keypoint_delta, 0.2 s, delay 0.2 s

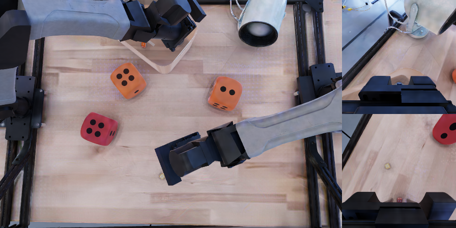R 51 672 -29, -41 90 -17, -37 0 93, 41. L 18 672 321, 53 77 34, 54 0 -84, 11. Camera 695, -1 99 12, 100 1 0

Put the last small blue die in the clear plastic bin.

R503507500504501498501501506 L498503500498500504502500496
